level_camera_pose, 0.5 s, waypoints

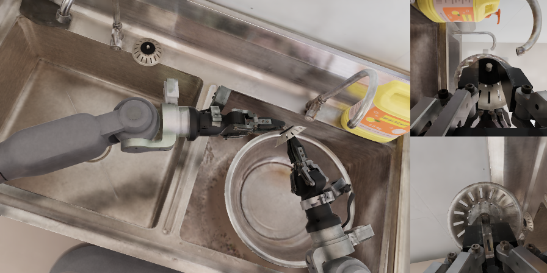R 317 685 225, -29 2 96, -5 100 -4, 11. L 290 685 251, 100 0 5, 0 -100 1, 21. Camera 863, 18 94 30, 98 -19 0
R579671306471502596495600496011 L573671313600500505500400501021

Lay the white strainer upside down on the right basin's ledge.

R579671306471502596495600496000 L575671312600500505500400500020
